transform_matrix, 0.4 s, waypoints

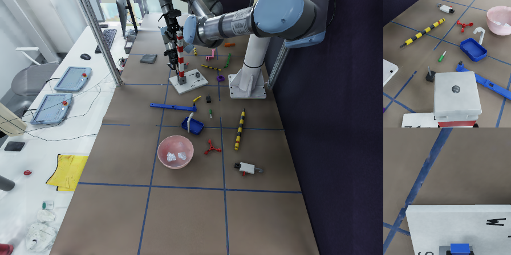R 522 -73 68, -26 43 -87, -86 -51 0, 21. L 498 -35 329, -31 54 -79, 87 50 0, 34. Camera 360 1117 1016, 3 -58 -82, -100 -4 -2
right matrix: 0.437 -0.862 -0.255 0.522 -0.748 -0.506 0.429 -0.073 -0.499 0.004 -0.867 0.068; gripper: 0.021
left matrix: -0.391 0.868 -0.306 0.498 0.681 0.496 0.538 -0.035 0.619 0.002 -0.786 0.329; gripper: 0.034

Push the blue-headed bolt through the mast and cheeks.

right matrix: 0.437 -0.862 -0.255 0.520 -0.748 -0.506 0.429 -0.071 -0.499 0.004 -0.867 0.068; gripper: 0.000
left gripper: 0.035
